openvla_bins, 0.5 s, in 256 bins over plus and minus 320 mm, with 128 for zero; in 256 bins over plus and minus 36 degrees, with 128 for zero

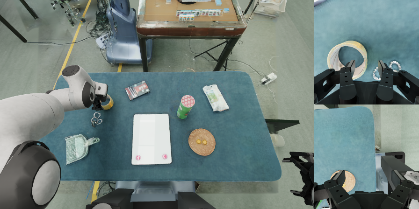R 453 244 477, 2 40 91, -6 91 -40, 85. L -337 -2 854, 1 41 91, 1 91 -41, 44. Camera 860, -2 -40 -91

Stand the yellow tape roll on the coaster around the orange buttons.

128 128 128 128 128 128 255 128 129 131 128 128 128 133
